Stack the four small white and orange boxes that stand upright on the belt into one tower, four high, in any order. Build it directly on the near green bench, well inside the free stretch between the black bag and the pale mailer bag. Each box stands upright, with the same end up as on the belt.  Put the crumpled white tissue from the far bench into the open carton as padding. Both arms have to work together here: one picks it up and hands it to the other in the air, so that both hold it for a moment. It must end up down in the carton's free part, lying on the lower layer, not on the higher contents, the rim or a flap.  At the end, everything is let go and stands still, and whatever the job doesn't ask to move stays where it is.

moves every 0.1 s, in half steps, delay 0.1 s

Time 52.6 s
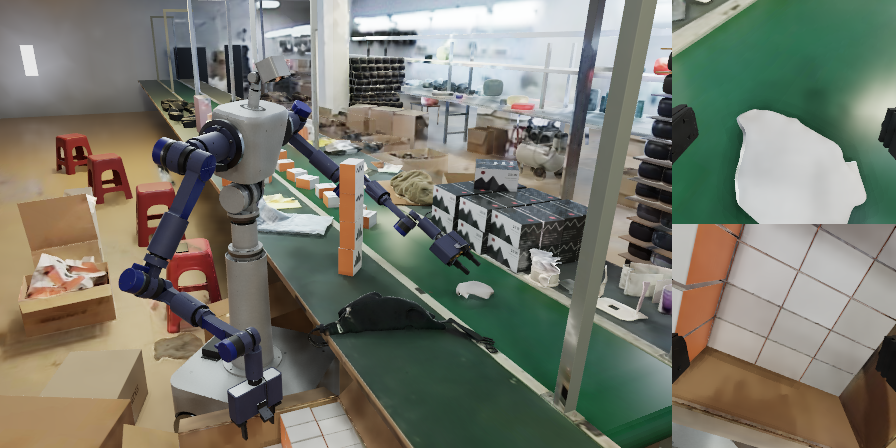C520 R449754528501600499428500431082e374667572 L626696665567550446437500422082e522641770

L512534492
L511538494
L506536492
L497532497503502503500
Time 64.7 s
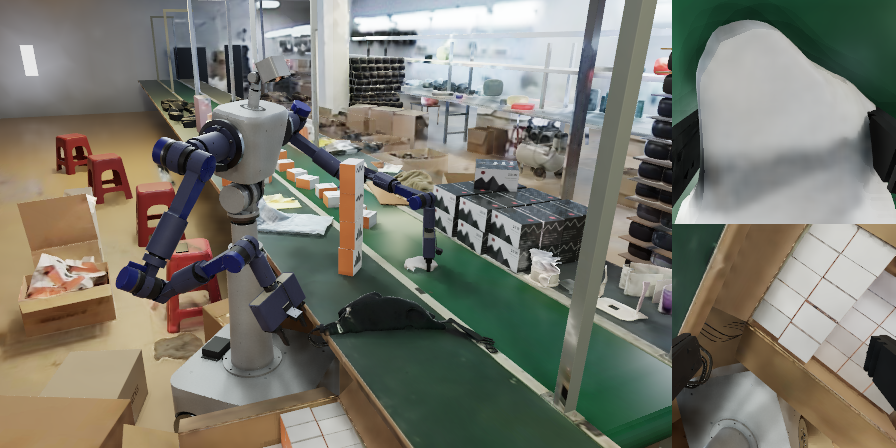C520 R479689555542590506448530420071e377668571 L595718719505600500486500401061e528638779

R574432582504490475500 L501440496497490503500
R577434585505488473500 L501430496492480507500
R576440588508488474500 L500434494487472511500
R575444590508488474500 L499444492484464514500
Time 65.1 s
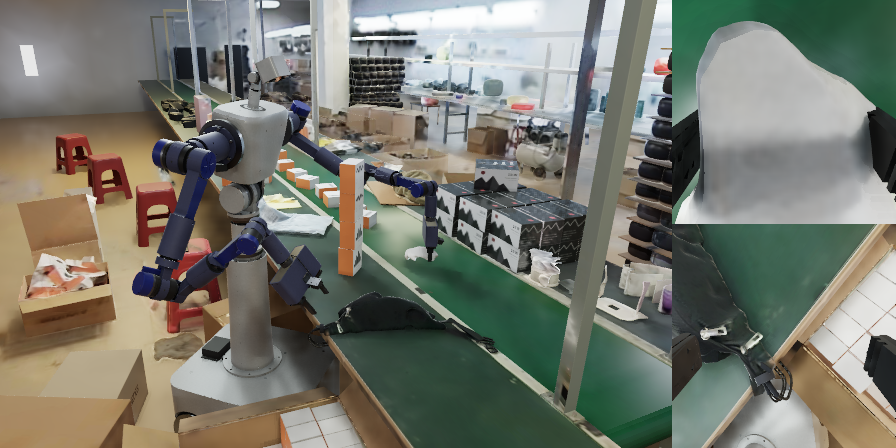C520 R495675573558580514462542418071e386671577 L595705718500600494500494400061e531636781

R575448596506488475500 L498446488481462513500
R574452601508490474500 L499448485481462511500
R573458603510490473500 L498448484481462511500
R574462605510488475500 L498450482480462509500
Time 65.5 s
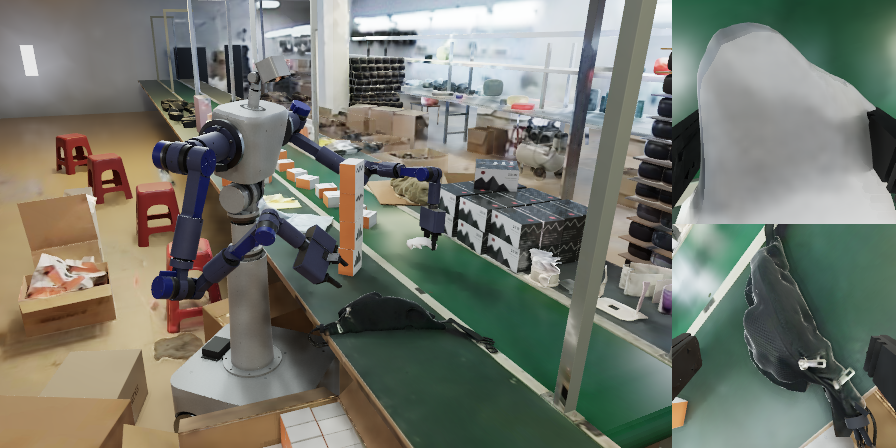C520 R511664595572566523478553418071e395674587 L594693714495598479531481407061e532636785

R570468607508488476500 L497452480479462507500
R569472609510488475500 L496452478479462506500
R568478612511488477500 L496452476478462504500e476536511
R568480612510490475500 L496454476477462502500e472538506
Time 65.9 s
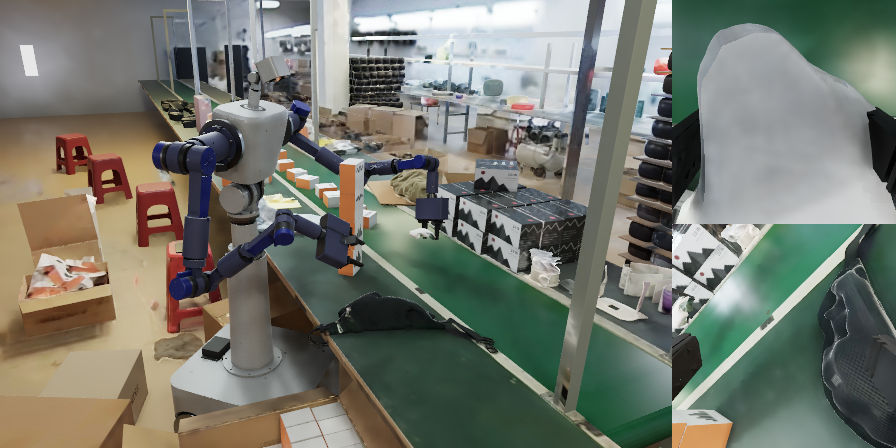C520 R525659615579552533494560420071e400676599 L594683710499593464555471422061e530640789

R566486614512490474500 L497456473477462500500
R566488612513488476500 L496456472477464500500
R564488613513488478500 L495456474478464497500
R565488615515490478500 L495456474477462495500
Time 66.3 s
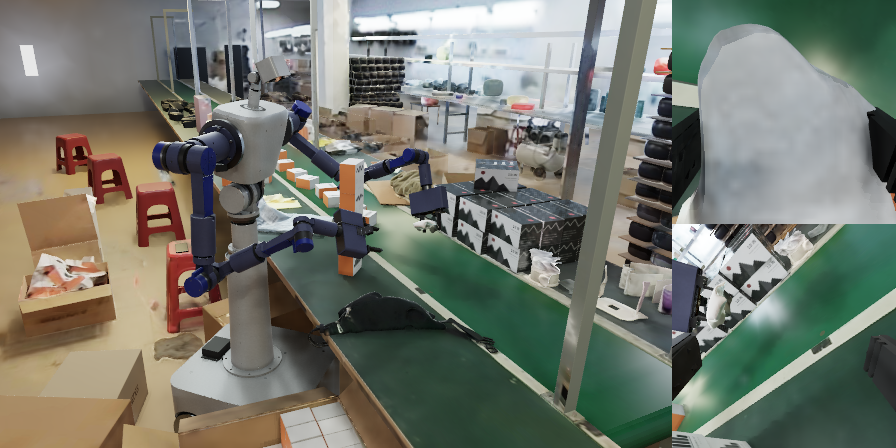C520 R541656642584531544514566426071e405676614 L593671704514584448576458451061e523648790

R566488612515490478500 L495456474482470496500
R565488615513490478500 L495458474488480496500
R560492608512492485500 L497478486495490498500
R557494599509494490500 L499494496
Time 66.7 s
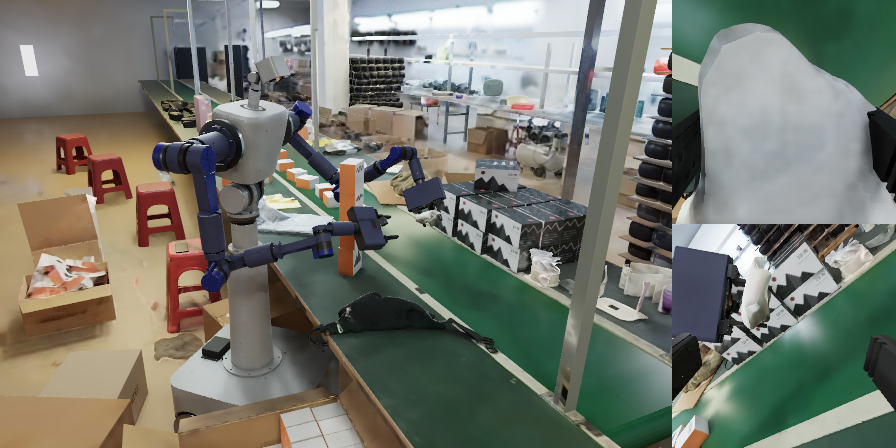C520 R555654666584514552529570434071e411674624 L592663698525578443582451470061e519652790

R543494574504496494500
R530494555
R516496528
R505498507
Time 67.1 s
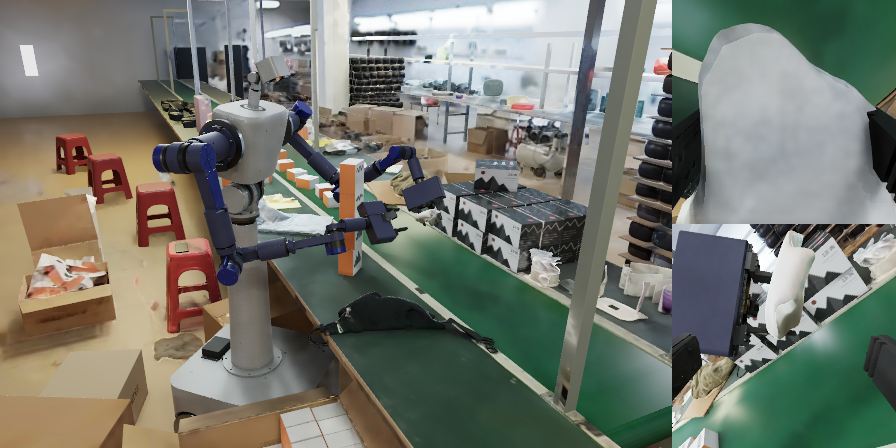C520 R562652679583510555533570437071e418671630 L592663698526578443582451470061e519652789

hold
hold
R517502505506502504500
R532506512511502507500
R544506516514502510500
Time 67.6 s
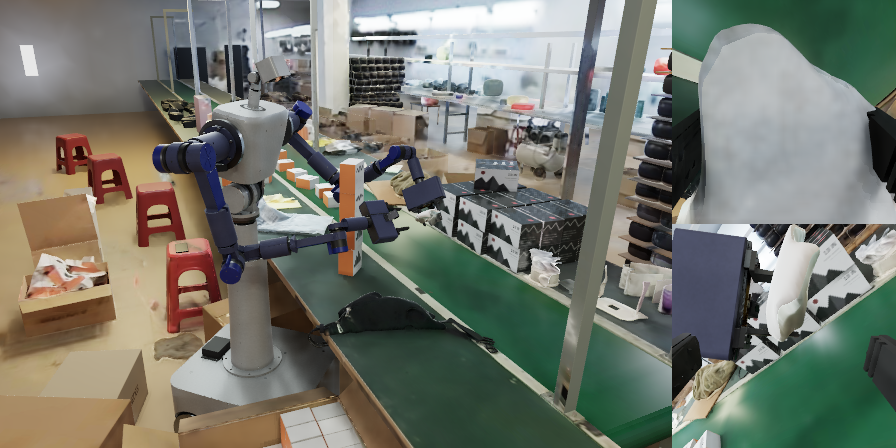C520 R565654680583511554530573439071e421670633 L592663698526578443582451470061e519652789

R550506520517502513500
R549504525513502508500
R548502527508502506500
R546504528
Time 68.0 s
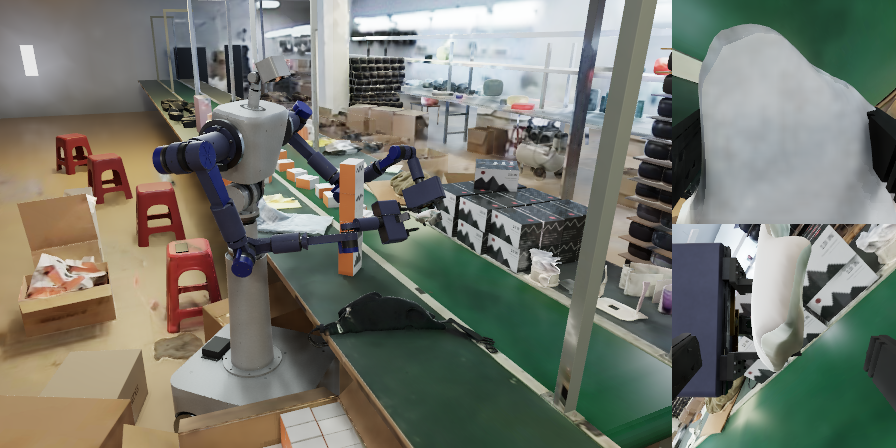C520 R576655685583511554524581446071e430665637 L592663698526578443582451470061e519652789

R544502529
R534504524
R526502518
R513500508
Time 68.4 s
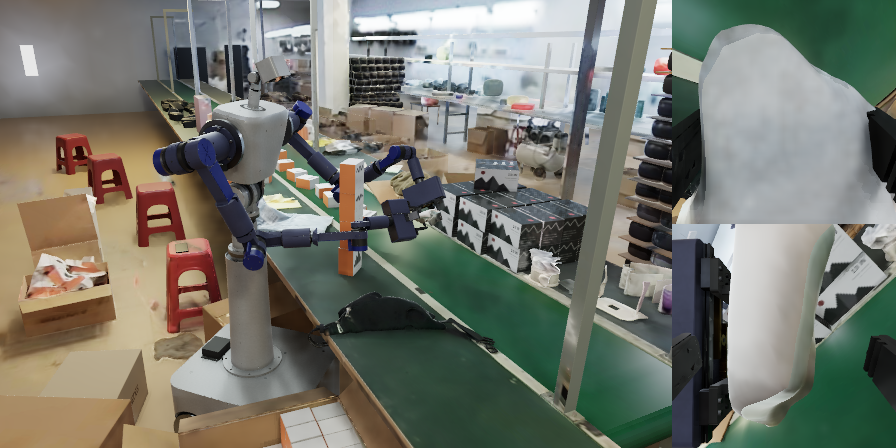C520 R584656690583511554524581446071e436661640 L592663698526578443582451470061e519652789

hold
hold
hold
R499498503500500500494
R499496503500500500494
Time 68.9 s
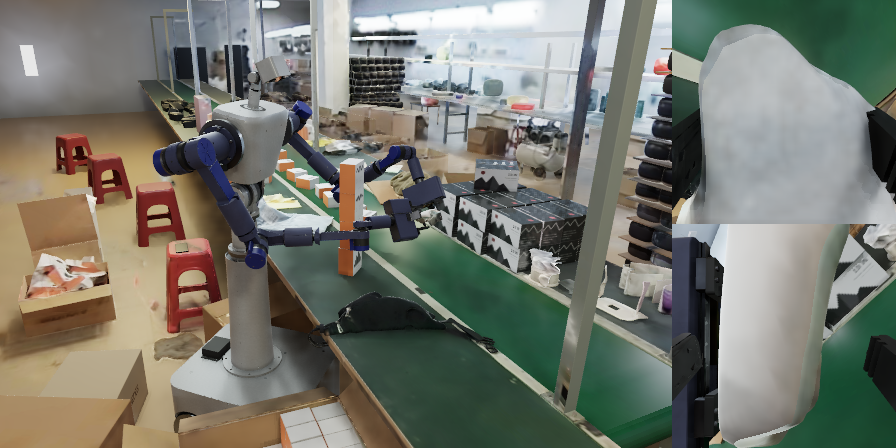C520 R584656690583511554523581447068e437660640 L592663698526578443582451470061e519652789

R499498503500500500487
R501498502500498500487
R500500500500500500487
R499500498500500500487
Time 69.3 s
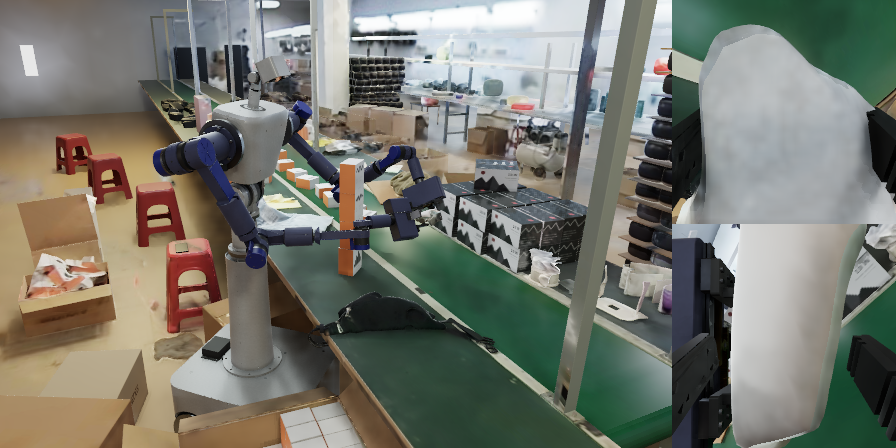C520 R584655690583511554524581447052e437660640 L592663698526578443582451470060e519652789

R500500500500500500487
R500500500500500500487
R500500500500500500487
R500500500500500500487
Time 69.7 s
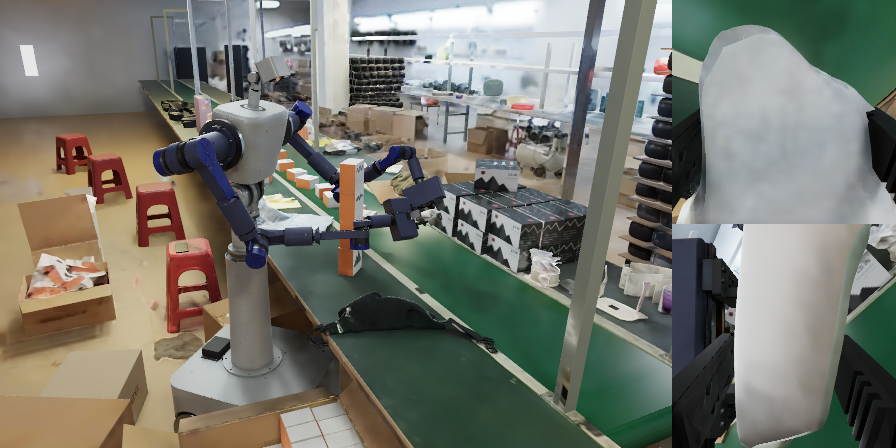C520 R584655691583511554524581447036e437660640 L592663698526578443582451470060e519652789

R500500500500500500487
R500500500500500500487
R500502500500500500494
R500502500500500500494
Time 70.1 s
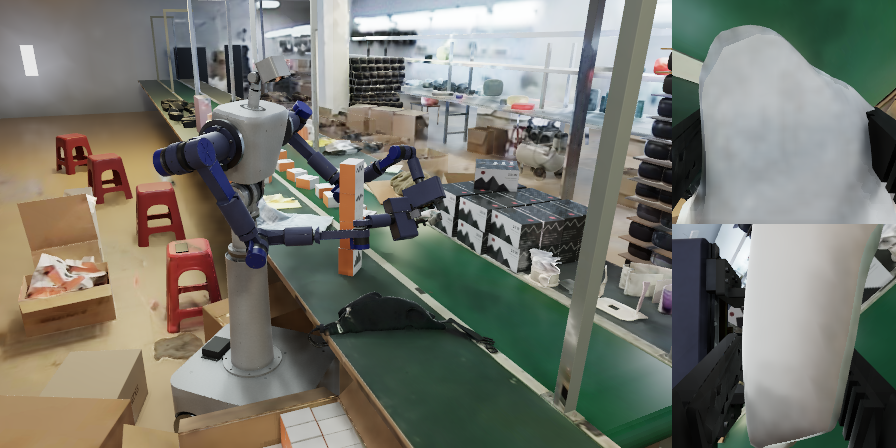C520 R584655691583511554525581447033e437660640 L593663698526578443582451470060e519652789

R500500500500500500494
R501500497500500500504
R500500500
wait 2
L500500500500500500522
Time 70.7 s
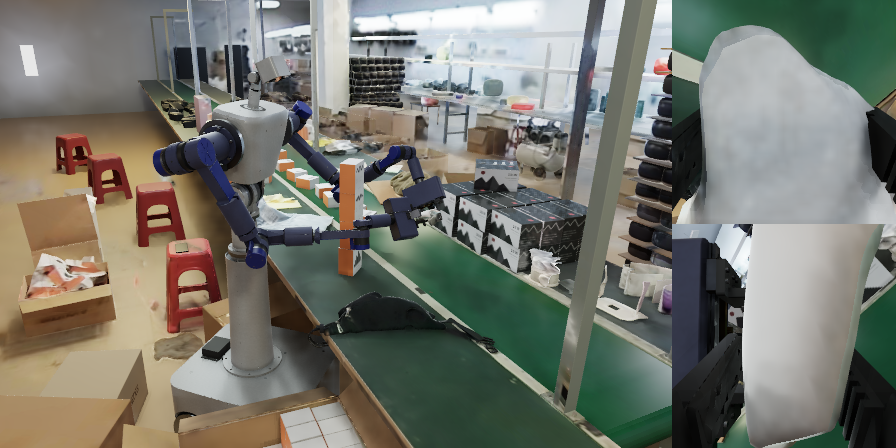C520 R584655691583511555525581447033e437660640 L593663698526578443582451470060e519652789

L501498502500500500522
L501498502500500500512
L498498501
L493484511
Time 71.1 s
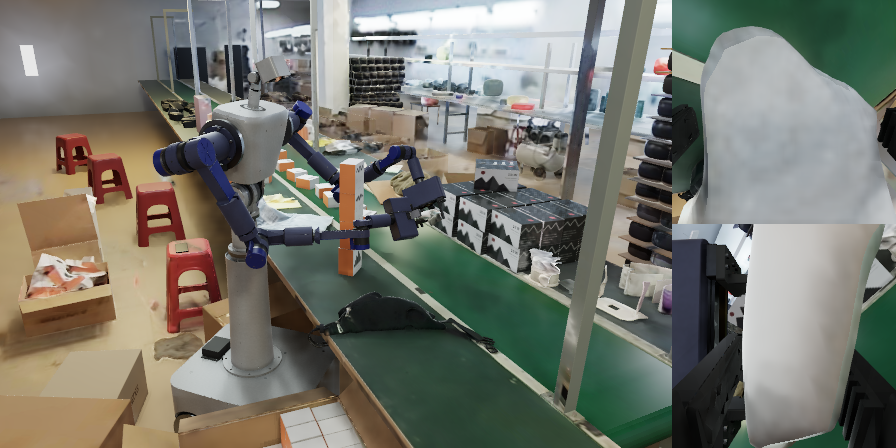C520 R584655691583511555525581447033e437660640 L592663699526578443582451470082e519652790

L491472522
L488458532
L484446540
L483442542
